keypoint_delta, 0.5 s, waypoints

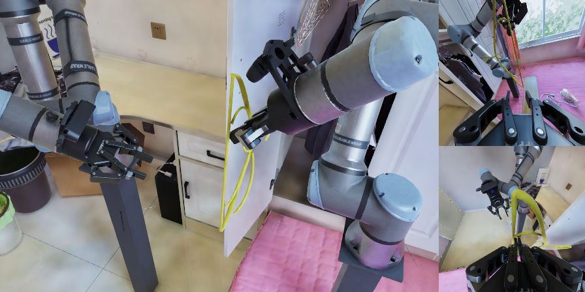R 31 391 488, -59 71 39, 55 0 83, 5. L -159 514 536, 90 43 -9, -21 24 -95, 41. Camera 974, 0 65 76, 100 0 0

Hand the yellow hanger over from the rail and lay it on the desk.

R466504509503500504498500496 L546502526474499454493515441
